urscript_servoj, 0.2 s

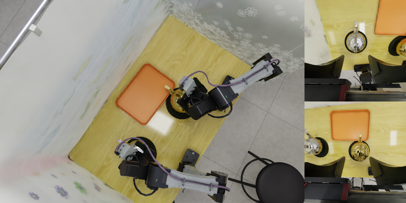R joints 61 69 72 -72 36 61, 181 -62 227, 66 -3 -75, -11 -99 -5, 86. L joints 18 69 73 -67 12 22, 241 286 221, 48 -6 -87, -11 -99 0, 86. Camera 239 169 1315, 7 -13 -99, -87 -49 0
servoj([1.0643, 1.2067, 1.2568, -1.2528, 0.6351, 1.0722]) # right
rq_move(2) # right
servoj([0.3173, 1.2051, 1.2799, -1.1743, 0.2079, 0.3776]) # left
rq_move(3) # left

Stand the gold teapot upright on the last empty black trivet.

servoj([1.0951, 1.2385, 1.3471, -1.4067, 0.6377, 1.1226]) # right
rq_move(0) # right
rq_move(1) # left
